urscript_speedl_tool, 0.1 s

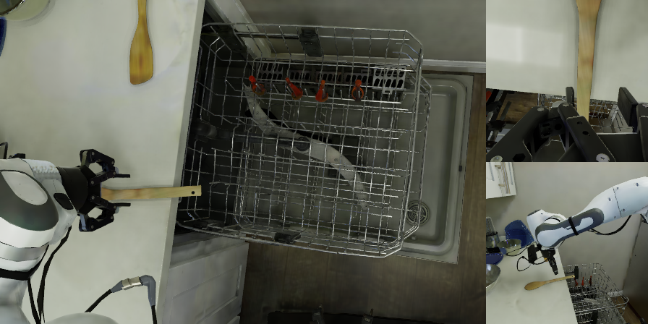R -433 780 27, 25 97 0, -2 0 100, 48. Camera 856, -25 96 9, 97 25 0

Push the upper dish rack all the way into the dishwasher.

speedl(in_tool([0.001, 0.001, -0.005, 0.00, 0.00, 0.00]), a=5)
rq_move(115)
